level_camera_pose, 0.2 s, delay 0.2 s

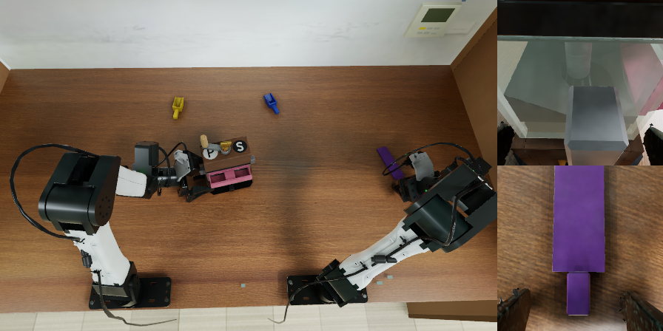R 487 862 350, -15 88 46, 95 0 31, 63. L -110 837 363, 90 36 23, 24 0 -97, 90. Camera 878, 1 90 43, 100 -2 0
R622716337485588546595500531063 L473709341590536523524500403090

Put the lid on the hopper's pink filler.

R622716337485588545595500532020 L473709341590536523524500403049
